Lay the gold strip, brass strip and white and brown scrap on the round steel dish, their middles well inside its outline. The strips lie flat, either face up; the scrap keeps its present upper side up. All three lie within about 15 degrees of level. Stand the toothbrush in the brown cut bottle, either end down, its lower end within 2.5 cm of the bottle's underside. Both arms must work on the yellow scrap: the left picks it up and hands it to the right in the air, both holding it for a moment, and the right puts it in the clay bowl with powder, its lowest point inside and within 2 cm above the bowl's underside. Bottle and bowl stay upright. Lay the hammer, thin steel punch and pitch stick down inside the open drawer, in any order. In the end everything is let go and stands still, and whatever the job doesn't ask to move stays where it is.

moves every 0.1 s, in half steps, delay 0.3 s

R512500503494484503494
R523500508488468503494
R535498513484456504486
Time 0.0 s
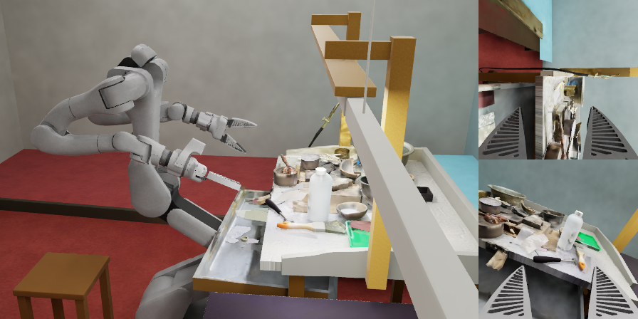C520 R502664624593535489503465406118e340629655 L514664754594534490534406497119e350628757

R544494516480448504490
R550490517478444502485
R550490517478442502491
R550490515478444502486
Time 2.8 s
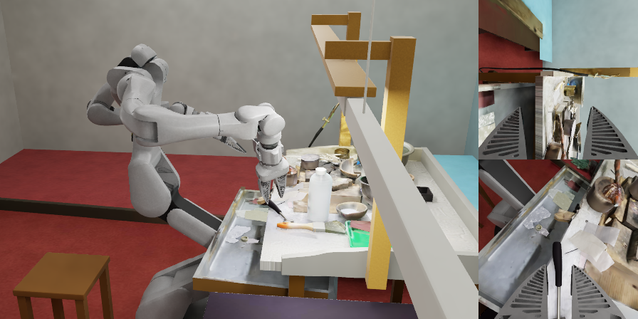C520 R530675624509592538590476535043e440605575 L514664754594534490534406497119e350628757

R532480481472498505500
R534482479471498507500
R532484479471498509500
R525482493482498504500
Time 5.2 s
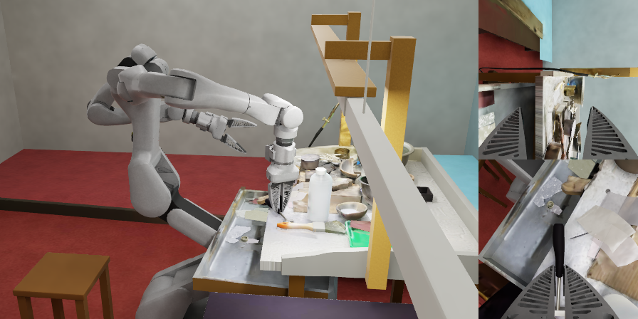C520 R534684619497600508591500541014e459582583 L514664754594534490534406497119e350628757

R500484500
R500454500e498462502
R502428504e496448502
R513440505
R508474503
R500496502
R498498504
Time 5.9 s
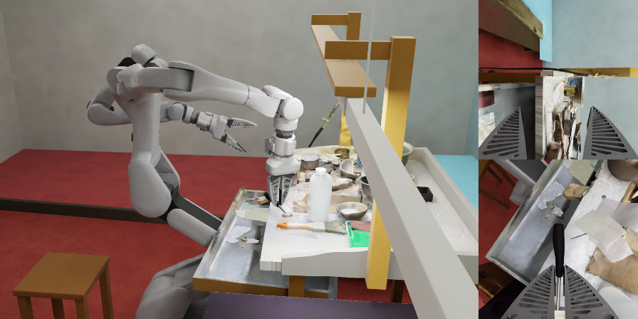C520 R534676619497600508592500540014e458577583 L514664754594534490534406497119e350628757

R498498504
hold
hold
hold
R474484503500504500490
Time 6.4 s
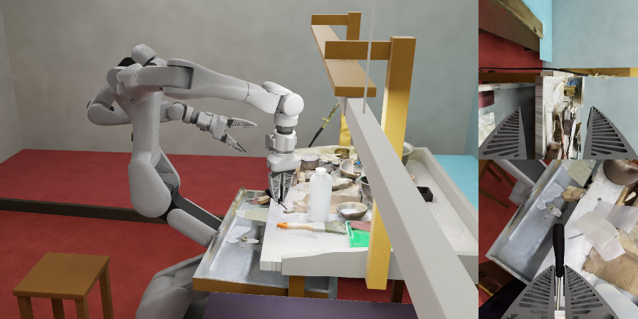C520 R534675619497600508591499540014e457576582 L514664754594534490534406497119e350628757

R448470505500508500490
R418482504500514498490
R398504506500516498490e409490459
R418552506500518496490e431506471
R454582507499518494490
R466612499500516496490
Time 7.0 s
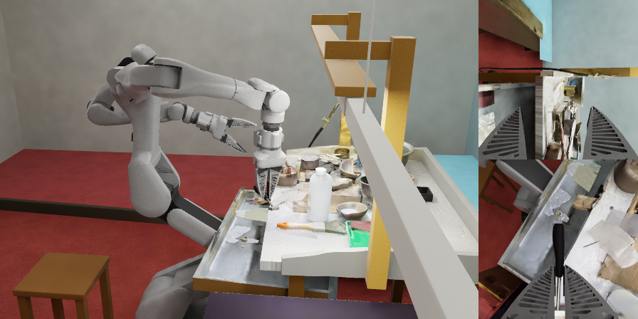C520 R520674621495600508594501535014e449575578 L514664754594534490534406497119e350628757

R466628499500516500490
R464636498498516502490
R460638498498516502490
R456636500498516502490
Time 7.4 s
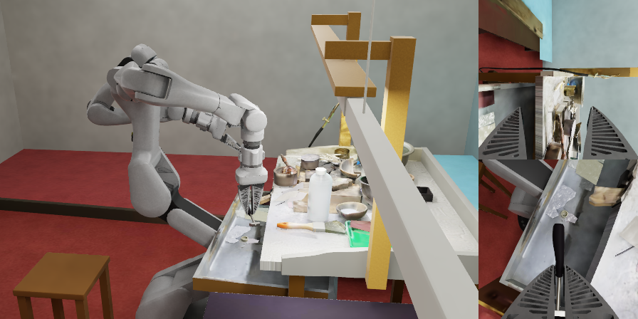C520 R510691622500600509597498524014e440579574 L514664754594534490534406497119e350628757

R456634500498516504490
R466606499498510504490
R474580497498506504490e507546505
R486558497e502538504
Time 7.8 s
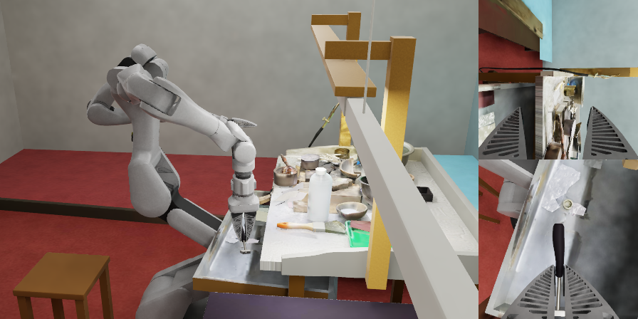C520 R504716623501600509599498513014e442588574 L514664754594534490534406497119e350628757

R487554491
R495532492500502500526
R498512498500500498526
R502502500500500498522
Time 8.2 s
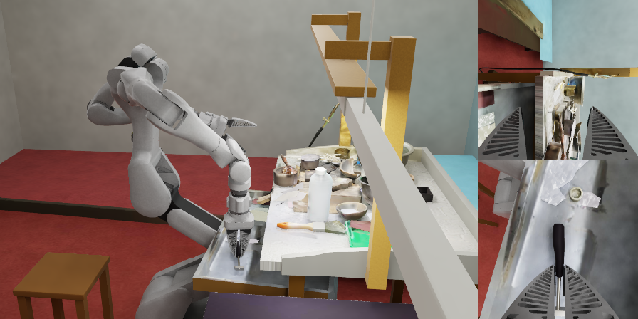C520 R500731623499600509600500509014e444595576 L514664754594534490534406497119e350628757

hold
R503502494
R502502496
R502502496
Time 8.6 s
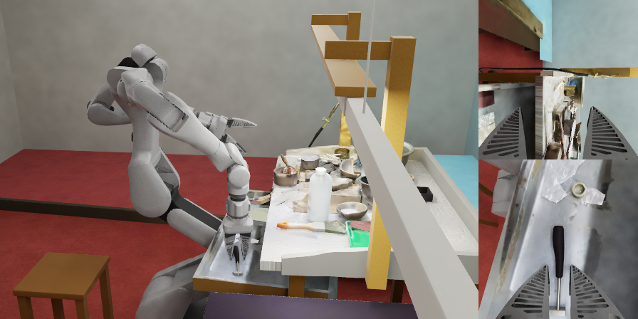C520 R500733623500600509600500508038e445597576 L514664754594534490534406497119e350628757

hold
hold
hold
hold
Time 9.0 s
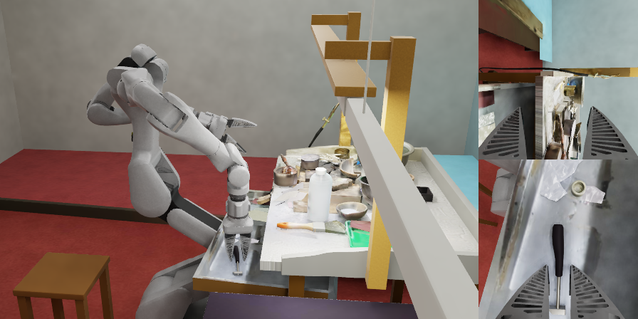C520 R500733622500600509600499508038e444597576 L514664754594534490534406497119e350628757

R502468504
R505434506
R523402526502500500496
R539386544504500500500
R544382562506498499500
R545386568e531472511
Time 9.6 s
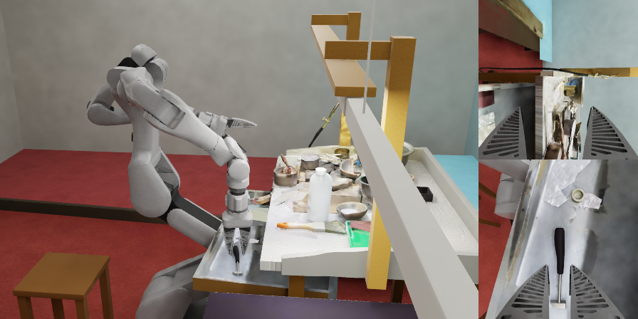C520 R500725624499600509600500508038e444594575 L514664754594534490534406497119e350628757

R545390570506498499500e538474516
R531400569506500503500
R537394569506500501500
R543392568
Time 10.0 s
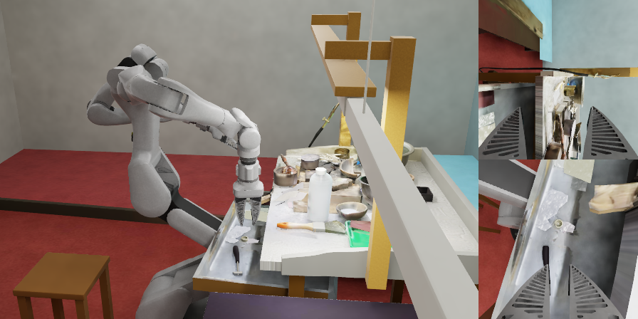C520 R509702636500599512600499509035e449587577 L514664754594534490534406497119e350628757

R545398572504498500500
R548400576506498501500e557468545
R555416585506498501500e564474556
R555436593506498503500
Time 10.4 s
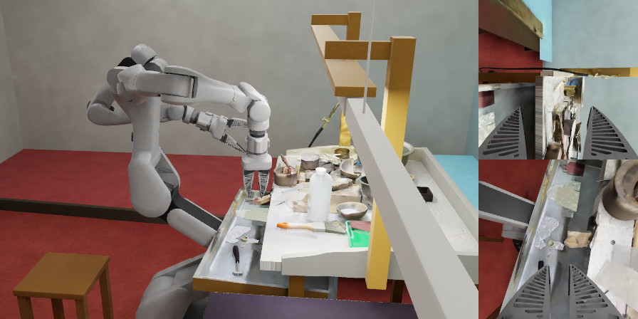C520 R517681651499599516600499510035e458580583 L514664754594534490534406497119e350628757

R560460603504498504500
R567474608506498503500
R565496612506496503500
R568508614506496503500
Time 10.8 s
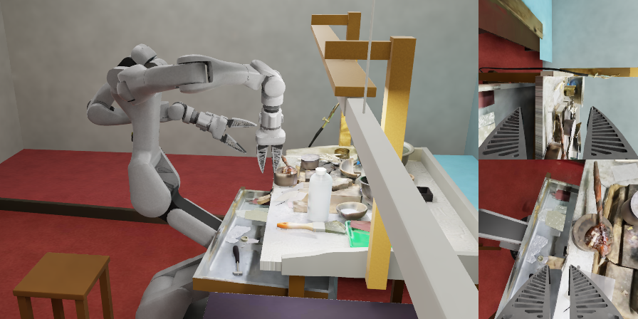C520 R530665668500598521599498510035e471574594 L514664754594534490534406497119e350628757

R552514597504496504500
R540514578
R520508542
R502504518
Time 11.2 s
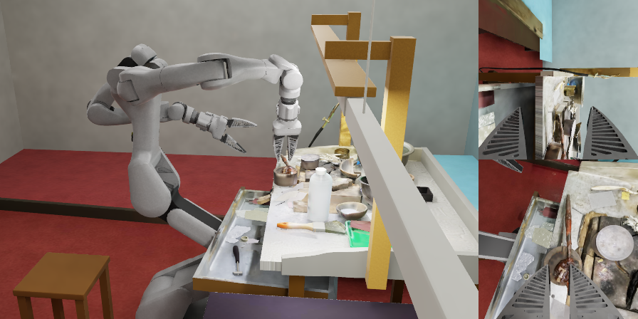C520 R545663688499597524599499511035e483576612 L514664754594534490534406497119e350628757

R496500504
hold
hold
hold
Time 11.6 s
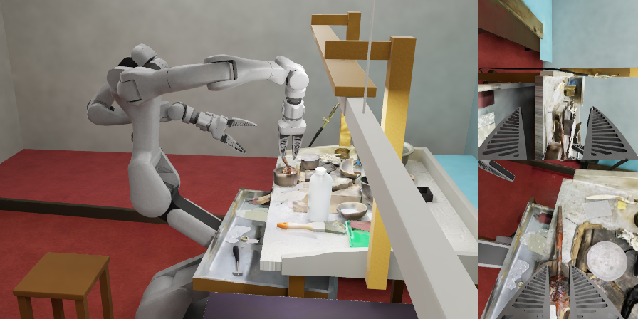C520 R549664695498597525599499511035e487579622 L514664754594534490534406497119e350628757

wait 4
R499516506502502500500
R499532512502504500500
R495538509
R493532507500504502500
R494528505
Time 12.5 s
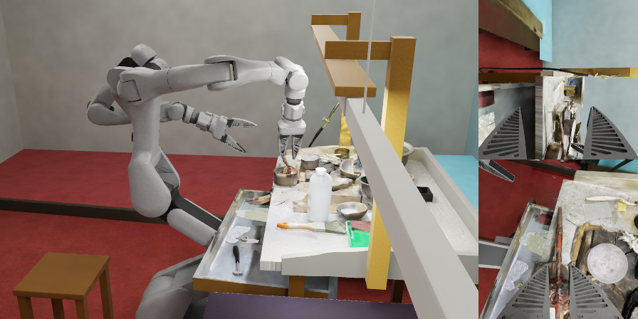C520 R549666696498597525599499512035e487579622 L514664754594534490534406497119e350628757

R496526502
R496516500500502502465e500496500
R498508498500502502465e500492500
R500500500500500500500
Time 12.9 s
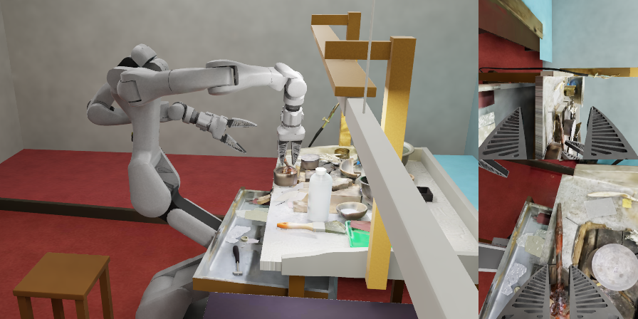C520 R548672697499597526599499510035e487582622 L514664754594534490534406497119e350628757

R500500500500500500505
R498500498500500500505
R500500498500500500505
hold
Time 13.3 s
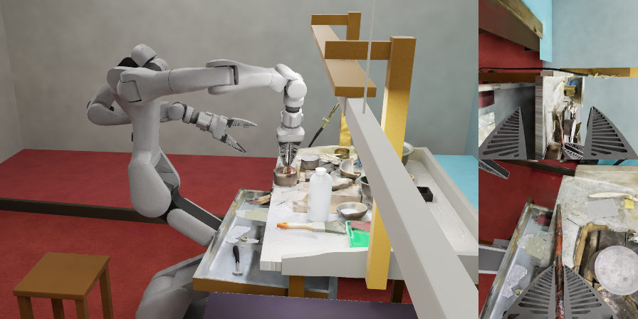C520 R548672698498596527599499510011e487582622 L514664754594534490534406497119e350628757

hold
hold
hold
hold
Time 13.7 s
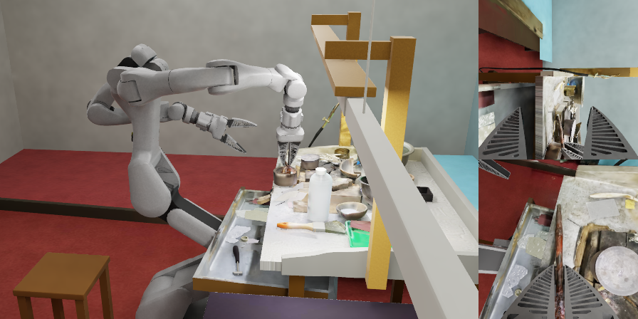C520 R547672698498596527599499510014e487582622 L514664754594534490534406497119e350628757

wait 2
R500500500500500500485
R500500500500500500485
R500492498500500500489
R500482500500500500489
R500464500500500500489
R500450502
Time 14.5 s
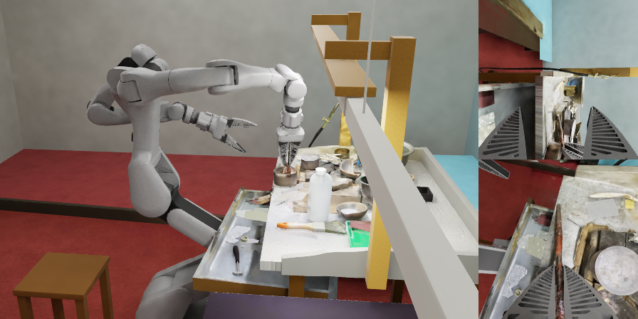C520 R548672698498596527599499510011e487582622 L514664754594534490534406497119e350628757

R502462504e498468504
R502480504e498478504
R504490504
R501494506
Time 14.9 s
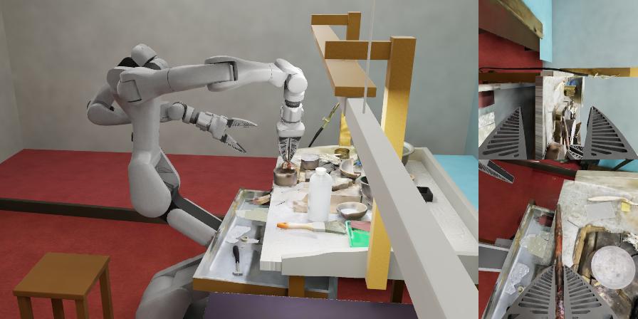C520 R547667698497596526599500511011e487579622 L514664754594534490534406497119e350628757

R499496506
R498496504
R498498504
hold
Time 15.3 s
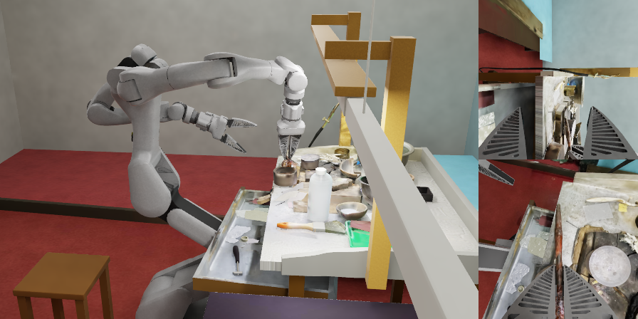C520 R548665697498596526599500510011e487577622 L514664754594534490534406497119e350628757

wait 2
R468498505
R437500508500504500490
R408504503500506500490
R392508503500506500490
R390534501502508500490
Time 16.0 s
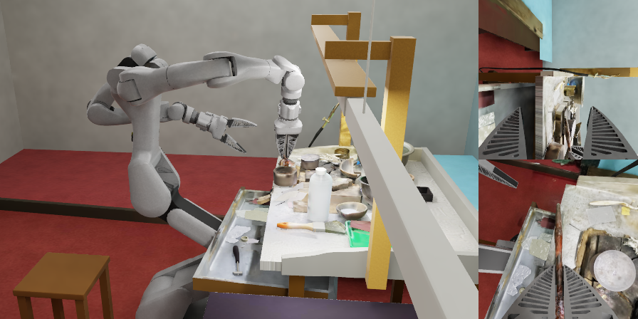C520 R543665700498596527599499510011e486576620 L514664754594534490534406497119e350628757

R396560500502510500490e486560457
R419600496500510504490e493588471
R441628494501508506490
R469638495500508504490
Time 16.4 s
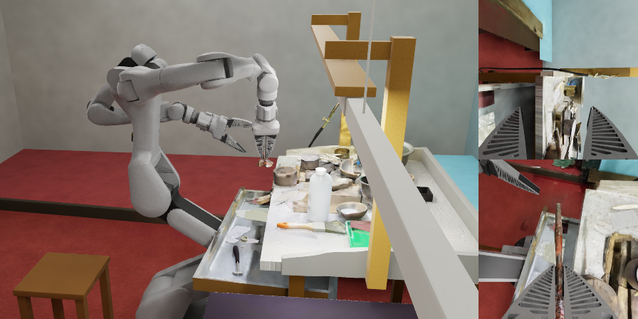C520 R523668703501596529600497506011e482577611 L514664754594534490534406497119e350628757

R483640496500506504490
R496640498502506504490
R500636502502506504490
R500634502502506502490
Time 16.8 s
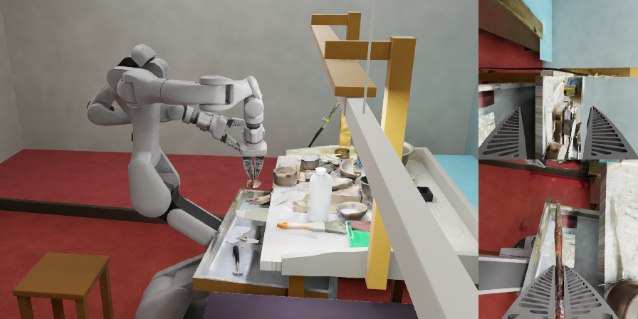C520 R515691702502596529600498500011e481594608 L514664754594534490534406497119e350628757

R500630502502504502490e475594513
R496604500e477578510
R486580501502502504490
R490558503
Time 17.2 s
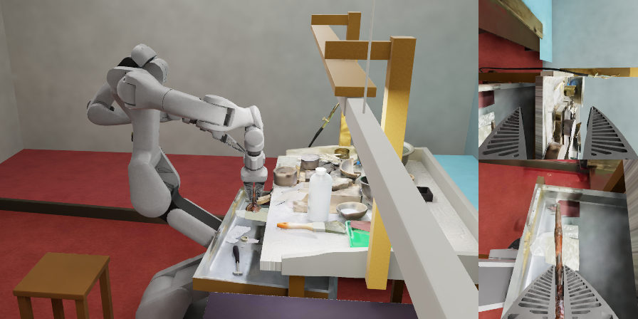C520 R517716702503595531600498496011e478608609 L514664754594534490534406497119e350628757

R494548499
R496530498500500500519
R498514498498500500519
R500508498498500500517
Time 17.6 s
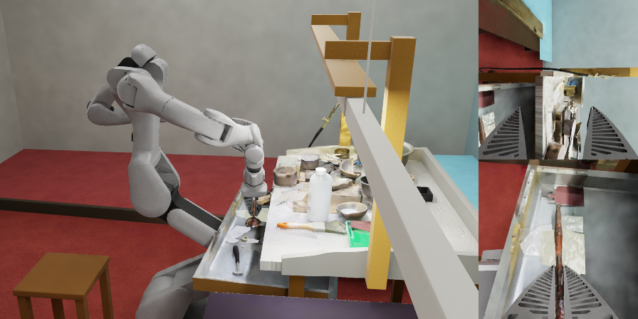C520 R516730702502595532600499494011e475619611 L514664754594534490534406497119e350628757

R498506496
R497506494
R497506494
R498506496
